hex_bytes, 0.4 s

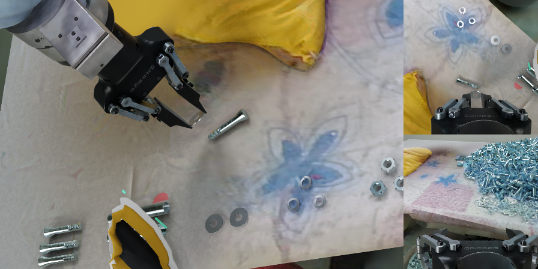R 106 600 183, -19 58 79, 98 3 21, 103. L -437 672 461, 0 100 1, -80 0 -60, 20. Camera 710, -47 74 48, 84 54 0

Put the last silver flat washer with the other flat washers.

8008008008008008000009148767FE7F87F05BDD94
